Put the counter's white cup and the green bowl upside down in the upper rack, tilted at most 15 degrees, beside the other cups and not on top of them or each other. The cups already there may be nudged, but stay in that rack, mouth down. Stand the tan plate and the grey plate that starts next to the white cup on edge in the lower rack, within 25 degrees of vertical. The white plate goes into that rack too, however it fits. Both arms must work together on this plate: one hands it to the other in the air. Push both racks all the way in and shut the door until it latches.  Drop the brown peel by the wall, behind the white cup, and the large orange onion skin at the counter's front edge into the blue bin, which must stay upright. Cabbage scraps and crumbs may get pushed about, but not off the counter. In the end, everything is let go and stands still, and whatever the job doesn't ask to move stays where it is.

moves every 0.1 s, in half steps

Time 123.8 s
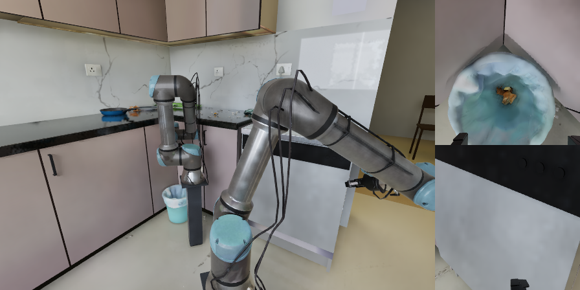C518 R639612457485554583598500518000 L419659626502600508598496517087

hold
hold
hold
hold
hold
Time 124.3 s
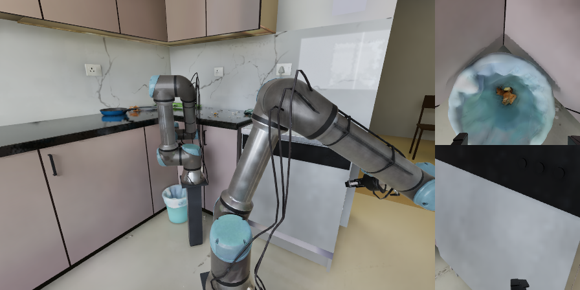C518 R639612457485554583598500518000 L419659627502600508598496517087

hold
hold
hold
hold
hold
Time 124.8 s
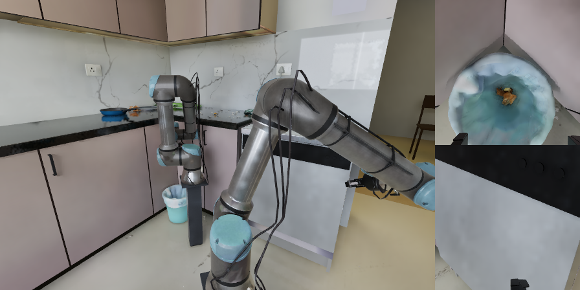C518 R639612457485554583598500518000 L419659627502600509598496517087

hold
hold
hold
hold
hold
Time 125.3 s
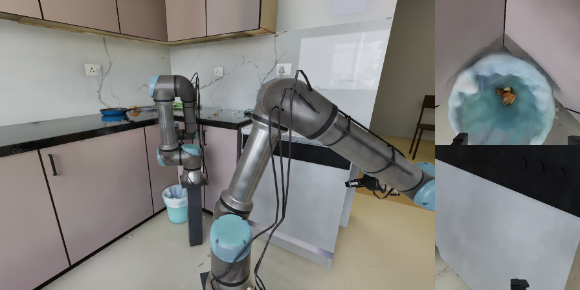C518 R639612457485554583598500518000 L419659627502600508598496517087

done
